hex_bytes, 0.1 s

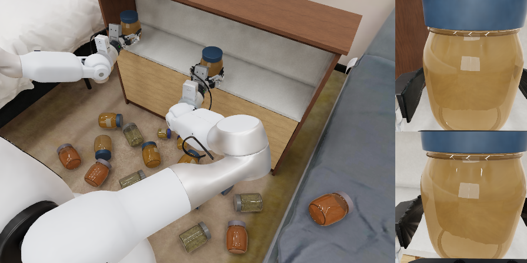R 77 656 823, 37 2 93, 93 -2 -37, 87. L -273 666 1086, 31 1 95, 95 1 -31, 86. Camera 1171, 2 80 61, 100 -3 0

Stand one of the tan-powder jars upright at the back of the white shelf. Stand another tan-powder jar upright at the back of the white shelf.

8037ED8BA8088027EE5907F9806899800800800591
